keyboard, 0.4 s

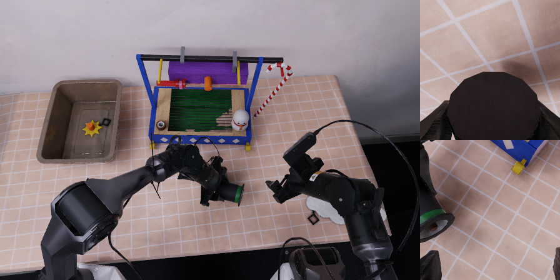R 194 658 219, -29 85 43, 77 -6 64, 73. L 51 802 219, 48 86 -14, 29 -2 96, 52. Camera 856, 2 90 43, 100 -2 0

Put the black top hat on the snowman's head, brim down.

R> d28 r30 w2 i2 e10 j2 L> d8 r8 w12 i7 e14 l6 x7
